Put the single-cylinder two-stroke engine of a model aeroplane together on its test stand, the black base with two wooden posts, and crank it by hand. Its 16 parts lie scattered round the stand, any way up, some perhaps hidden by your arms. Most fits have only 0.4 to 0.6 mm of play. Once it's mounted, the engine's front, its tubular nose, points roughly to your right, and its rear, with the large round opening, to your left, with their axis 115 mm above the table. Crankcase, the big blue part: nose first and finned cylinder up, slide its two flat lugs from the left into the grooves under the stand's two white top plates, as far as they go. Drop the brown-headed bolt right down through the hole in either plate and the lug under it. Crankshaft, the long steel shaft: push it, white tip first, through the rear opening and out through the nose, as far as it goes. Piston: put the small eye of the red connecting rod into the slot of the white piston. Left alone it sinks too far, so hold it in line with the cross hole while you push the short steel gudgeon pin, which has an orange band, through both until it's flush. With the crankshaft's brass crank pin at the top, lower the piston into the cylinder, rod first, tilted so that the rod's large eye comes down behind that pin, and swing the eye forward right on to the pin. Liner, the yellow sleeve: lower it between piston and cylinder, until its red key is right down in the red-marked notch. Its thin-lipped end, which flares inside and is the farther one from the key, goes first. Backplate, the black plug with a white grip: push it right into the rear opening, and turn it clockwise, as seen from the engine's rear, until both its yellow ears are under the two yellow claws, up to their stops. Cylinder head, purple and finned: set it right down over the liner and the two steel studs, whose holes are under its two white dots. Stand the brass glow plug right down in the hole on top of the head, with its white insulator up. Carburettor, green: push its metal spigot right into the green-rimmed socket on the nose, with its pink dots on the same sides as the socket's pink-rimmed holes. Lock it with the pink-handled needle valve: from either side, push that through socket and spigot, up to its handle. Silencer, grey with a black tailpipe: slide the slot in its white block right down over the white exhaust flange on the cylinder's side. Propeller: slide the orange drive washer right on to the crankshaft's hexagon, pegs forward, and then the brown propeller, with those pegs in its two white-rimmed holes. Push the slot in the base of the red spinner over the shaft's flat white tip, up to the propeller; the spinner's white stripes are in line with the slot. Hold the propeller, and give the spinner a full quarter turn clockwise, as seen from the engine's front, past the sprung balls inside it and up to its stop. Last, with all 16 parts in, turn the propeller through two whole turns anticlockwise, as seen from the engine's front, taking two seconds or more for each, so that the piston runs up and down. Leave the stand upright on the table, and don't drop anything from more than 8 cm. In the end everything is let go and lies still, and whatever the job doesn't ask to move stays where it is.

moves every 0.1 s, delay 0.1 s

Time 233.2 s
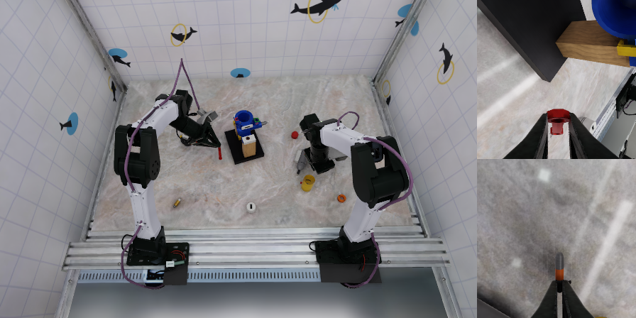C561 R565730367516599499537493408005 L477711383571569485562428468015

R473426479487469516500 L529472457540542480500
R469432477489465518500 L526473455540541478500
R466442475491462520500 L524474455540540476500
R460466472490458522500 L521475452540540475500
